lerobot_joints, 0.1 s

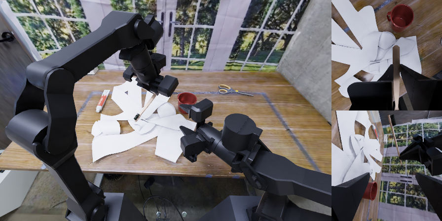R joints 48 54 20 24 9 -85, 245 -17 194, 76 63 -16, 16 6 99, 86. L joints -24 102 107 -77 4 6, 347 80 218, 26 -19 -95, -53 -85 2, 10. Camera -52 28 541, 69 2 -72, 2 -100 -1
{"right_j1.pos": 48.2, "right_j2.pos": 53.9, "right_j3.pos": 20.1, "right_j4.pos": 24.5, "right_j5.pos": 8.6, "right_j6.pos": -85.3, "right_grip.pos": 100, "left_j1.pos": -24.4, "left_j2.pos": 101.6, "left_j3.pos": 106.5, "left_j4.pos": -76.5, "left_j5.pos": 3.5, "left_j6.pos": 6.4, "left_grip.pos": 12}

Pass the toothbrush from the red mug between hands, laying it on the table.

{"right_j1.pos": 40.5, "right_j2.pos": 42.6, "right_j3.pos": 19.2, "right_j4.pos": 11.2, "right_j5.pos": 5.2, "right_j6.pos": -67.1, "right_grip.pos": 100, "left_j1.pos": -14.8, "left_j2.pos": 98.1, "left_j3.pos": 99.8, "left_j4.pos": -74.9, "left_j5.pos": 3.6, "left_j6.pos": 10.1, "left_grip.pos": 0}
